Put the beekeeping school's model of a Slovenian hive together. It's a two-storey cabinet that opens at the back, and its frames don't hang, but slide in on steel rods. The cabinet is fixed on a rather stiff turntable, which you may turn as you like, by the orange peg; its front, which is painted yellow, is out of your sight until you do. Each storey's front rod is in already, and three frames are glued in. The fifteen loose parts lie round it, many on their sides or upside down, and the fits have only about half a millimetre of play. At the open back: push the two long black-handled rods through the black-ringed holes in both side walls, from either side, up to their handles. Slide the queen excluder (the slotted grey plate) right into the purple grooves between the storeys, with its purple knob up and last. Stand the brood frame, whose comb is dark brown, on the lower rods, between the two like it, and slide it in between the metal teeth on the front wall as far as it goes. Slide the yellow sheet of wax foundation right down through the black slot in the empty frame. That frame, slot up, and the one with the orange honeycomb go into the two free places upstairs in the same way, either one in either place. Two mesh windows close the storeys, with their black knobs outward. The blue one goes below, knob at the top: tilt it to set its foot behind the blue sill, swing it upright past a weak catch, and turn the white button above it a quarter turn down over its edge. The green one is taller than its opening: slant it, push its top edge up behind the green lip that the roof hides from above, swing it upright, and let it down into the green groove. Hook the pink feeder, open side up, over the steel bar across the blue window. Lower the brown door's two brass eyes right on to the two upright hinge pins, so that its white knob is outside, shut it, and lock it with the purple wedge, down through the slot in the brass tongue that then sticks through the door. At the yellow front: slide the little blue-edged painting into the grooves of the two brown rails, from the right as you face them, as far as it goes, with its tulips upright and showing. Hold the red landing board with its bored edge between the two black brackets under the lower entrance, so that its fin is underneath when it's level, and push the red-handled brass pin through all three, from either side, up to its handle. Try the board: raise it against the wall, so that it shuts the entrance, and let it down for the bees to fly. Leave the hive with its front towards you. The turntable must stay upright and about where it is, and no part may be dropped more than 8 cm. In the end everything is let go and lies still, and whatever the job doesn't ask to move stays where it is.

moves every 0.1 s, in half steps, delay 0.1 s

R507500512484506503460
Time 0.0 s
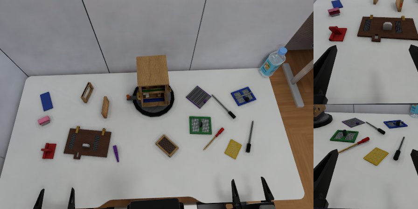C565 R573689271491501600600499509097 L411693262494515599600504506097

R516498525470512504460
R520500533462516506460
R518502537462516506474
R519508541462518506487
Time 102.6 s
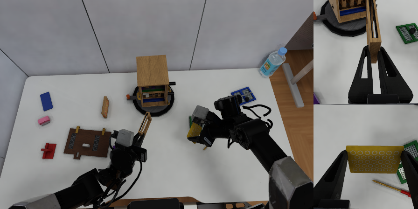C565 R525680312437574524544508589069 L483677306539541582592484465012

R440464504510496525490
R435462506510496527490
R441464506511496523490
R440464504511496523490
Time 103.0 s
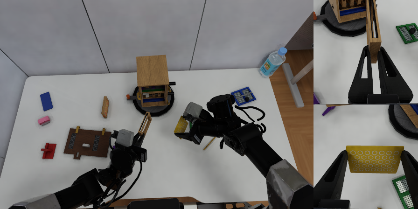C565 R513673314425560528541509591069 L483677306539541582592484465012

R436462504510496525490
R440466502511494523490
R440466502510494525490
R437466506510496525490
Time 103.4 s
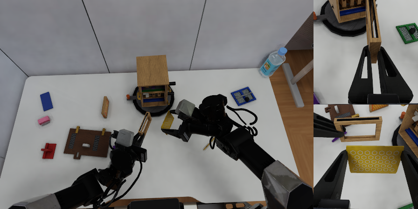C565 R501664316415544531538509592069 L483677306539541582592484465012

R440470504509496523490
R446474504509496521490
R454478505507498518490
R460482503505498514490
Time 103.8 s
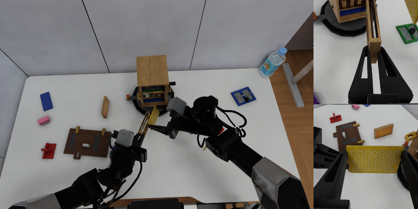C565 R489658317409527531534509594070 L483677306539541582592484465012

R466484502505498512490
R474488502505498510490
R482492501504498506490
R488504499502500504490
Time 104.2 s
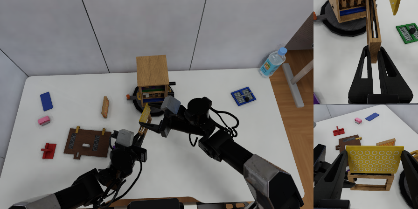C565 R485655317407521531533508594070 L483677306539541582592484465012

R490510499502500504490
R490516497500500504490
R490518497500500504490
R490516497500500504490
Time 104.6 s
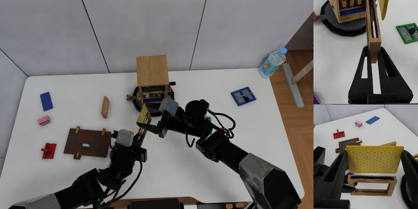C565 R483657317406517531533507594070 L483677306539541582592484465012

R494514500
R496508500
hold
hold
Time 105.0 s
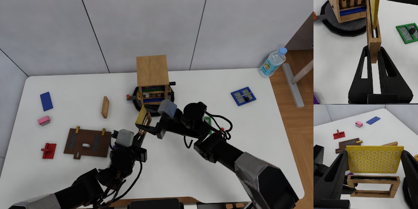C565 R482659317406516531533508594070 L483677306539541582592484465012

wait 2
R504506500
R508510501498500498490
R506510500
R504504502
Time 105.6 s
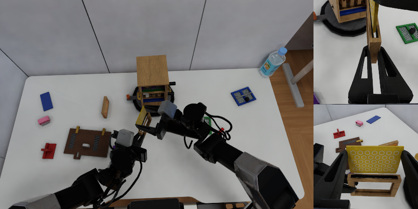C565 R483660317407517531533508594070 L483677306539541582592484465012

hold
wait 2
R504502500
R504502502
R504506500
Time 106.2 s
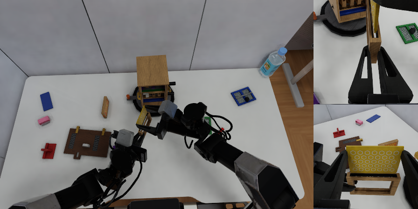C565 R483660317407518531533509594070 L483677306539541582592484465012

R502508500
R502512498
R502510498
R502512498
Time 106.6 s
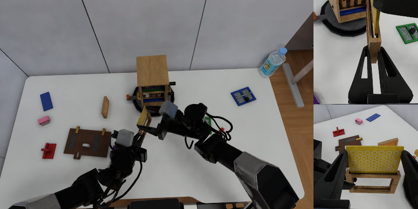C565 R483662317407518531533509594070 L483677306539541582592484465012

R502514498
R502514498
R502516498
R502518500
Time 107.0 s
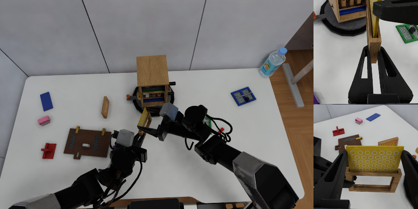C565 R484663317406516531533508594070 L483678306539542582592484465012

R502518500
R502522498
R502524498
R502524498
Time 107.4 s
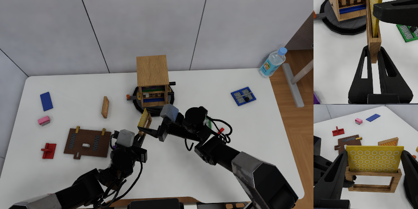C565 R484664316406515531533507594070 L483678306538543582592484465012

R502528498 L500496500
R502532498496500496490 L500496500
R502534498494500496490 L500496500
R502532498494500494490 L500494500
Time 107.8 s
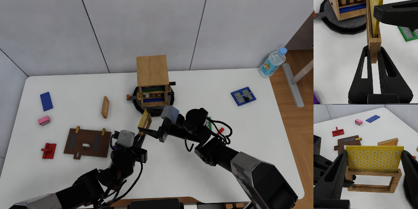C565 R484665316406514531533506594070 L483679306538543582592485465012

R502530500492500493490 L500494502
R502530500492500493490 L500492502
R502530500492500493490 L500492502
R502528500492500493490 L500494502
R500500500500500500490 L500494502
L500494502
L500494502
R500506500
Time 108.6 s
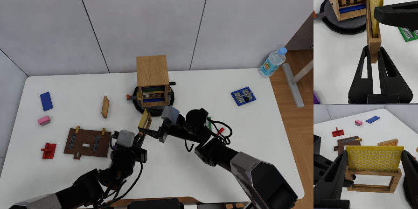C565 R484664316406513531532506594070 L483678306538542582592484465012

R500508500
R500508500
R500508500
R500506500
R500504500
L500504498
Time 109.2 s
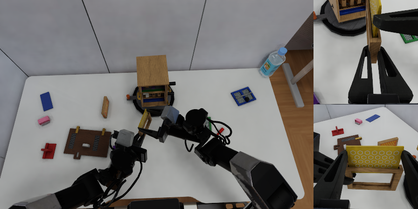C565 R484667316406516531533508594070 L483676307539540583592483465012

R500486500 L500514496
R500482500504500504490 L500516496
R498484500 L500516496
R500490500 L500512496
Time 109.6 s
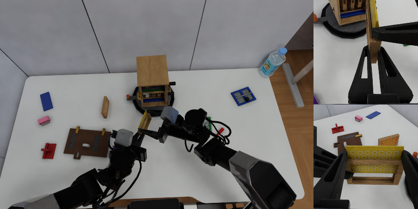C565 R484667316406516531533508594070 L483676307538540583592483465012

R500492500 L500508498
R500494500 L500506498
R500494500 L500504500
R500496500 L500504500
R500496500 L500504500
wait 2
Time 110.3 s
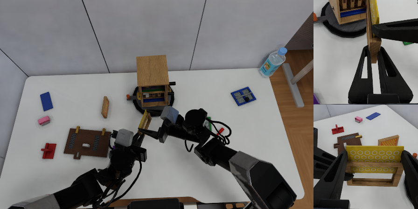C565 R484666316406515531532507594070 L483677307539541583592483465012

hold
hold
R500496500
R498492500
R498494498
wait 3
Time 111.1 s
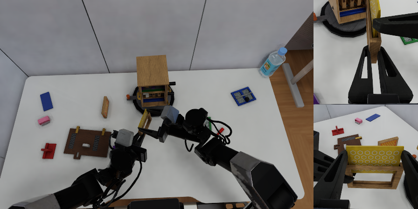C565 R484665316406514531533507594070 L483677306539541583592483465012

hold
R502502502500498504490
R504500504501496508490
R504506502502496506490
R504510500
R504510500
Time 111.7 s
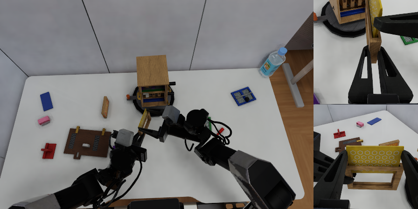C565 R484665316405511530531507595070 L483677307538541583592484465012

R502510500
R502508500
R502510500
R502508500
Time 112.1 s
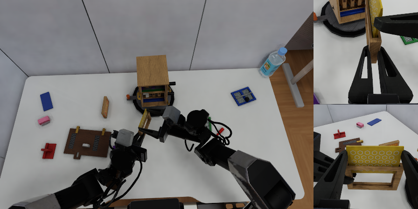C565 R484665316405510530531507595070 L483677307538541583592484465012

R502508500
R502508500
R502508500
R502508500
R500506500
R500506500
